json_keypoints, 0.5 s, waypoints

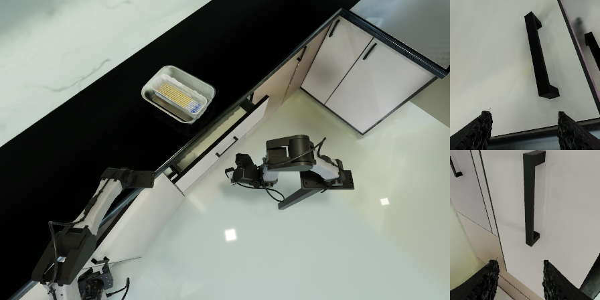R 129 -54 307, 73 35 -59, 46 40 80, 36. L -328 494 349, 55 31 -78, -32 94 14, 53. Camera -234 20 1358, 36 0 -93, 0 -100 0
{"right": {"points": [42.0, -96.3, 377.6, 116.4, -65.5, 284.2, 142.1, -43.1, 329.2]}, "left": {"points": [-394.4, 457.2, 441.9, -340.1, 528.4, 354.1, -316.6, 460.1, 343.6]}}

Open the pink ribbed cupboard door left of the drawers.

{"right": {"points": [76.5, -63.1, 341.2, 155.2, -26.8, 253.6, 176.6, -4.2, 300.1]}, "left": {"points": [-393.3, 460.4, 364.7, -349.7, 537.0, 275.7, -306.4, 479.8, 276.6]}}
